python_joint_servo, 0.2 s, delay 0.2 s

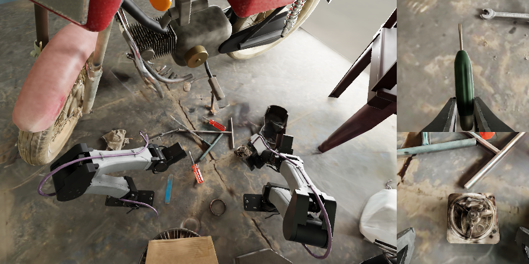R joints -10 55 16 -22 -36 -44, 214 -227 79, 50 51 -70, 70 -71 -2, 89. L joints -57 71 31 -40 -37 -81, 190 183 80, 57 22 -79, 44 -90 6, 15. Camera -186 1 908, 52 1 -85, 3 -100 1
right.servo_j([-0.169, 0.952, 0.287, -0.388, -0.633, -0.771])
right.gripper.move(0.089)
left.servo_j([-0.993, 1.245, 0.537, -0.704, -0.638, -1.413])
left.gripper.move(0.015)

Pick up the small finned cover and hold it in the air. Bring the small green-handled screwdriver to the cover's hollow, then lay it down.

right.servo_j([-0.239, 0.941, 0.343, -0.505, -0.674, -0.868])
right.gripper.move(0.090)
left.servo_j([-0.994, 1.245, 0.540, -0.723, -0.651, -1.424])
left.gripper.move(0.000)
